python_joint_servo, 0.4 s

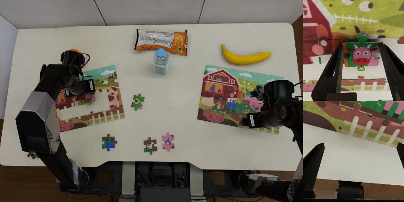R joints -2 98 -71 65 0 -7, 222 -331 68, 0 1 -100, 11 -99 -1, 97. L joints -5 122 -90 60 0 -17, 339 305 19, 0 0 -100, 22 -98 0, 49. Camera 147 -2 849, 19 5 -98, 1 -100 -5
right.servo_j([-0.038, 1.702, -1.236, 1.129, 0.005, -0.120])
right.gripper.move(0.097)
left.servo_j([-0.084, 2.132, -1.577, 1.049, -0.001, -0.296])
left.gripper.move(0.049)

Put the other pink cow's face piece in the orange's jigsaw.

right.gripper.move(0.098)
left.servo_j([-0.084, 2.133, -1.556, 1.027, -0.001, -0.296])
left.gripper.move(0.046)
